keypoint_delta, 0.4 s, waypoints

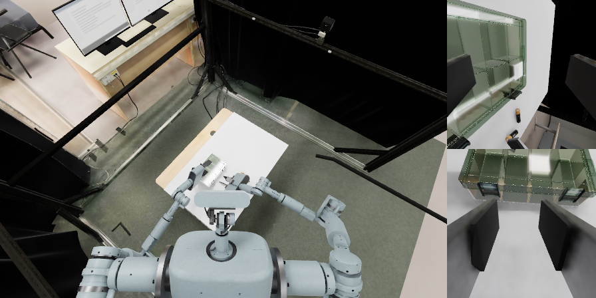R -6 1273 418, -58 69 43, 58 -2 81, 38. L -113 1249 503, 50 49 71, 32 -87 38, 87. Camera 1350, -1 89 45, 100 1 0

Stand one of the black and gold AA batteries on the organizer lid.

R517469504577553495544524493 L503490505501499500499506494
